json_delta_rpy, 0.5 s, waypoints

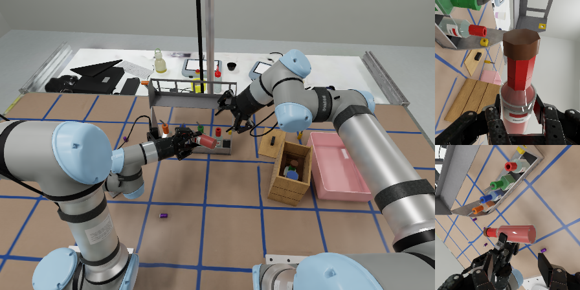R 446 -70 385, 15 56 -82, -64 -58 -51, 64. L 465 23 270, 53 -83 -18, 24 -6 97, 46. Camera -110 -63 949, 63 1 -78, 4 -100 1

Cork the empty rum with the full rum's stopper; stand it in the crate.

{"right": {"position": {"x": 5.8, "y": 25.8, "z": -24.9}, "rotation": {"roll": -13.2, "pitch": 3.7, "yaw": -0.5}, "grip": 0.52}, "left": {"position": {"x": -0.9, "y": 2.6, "z": -31.2}, "rotation": {"roll": 21.6, "pitch": -17.3, "yaw": -10.2}, "grip": 0.07}}
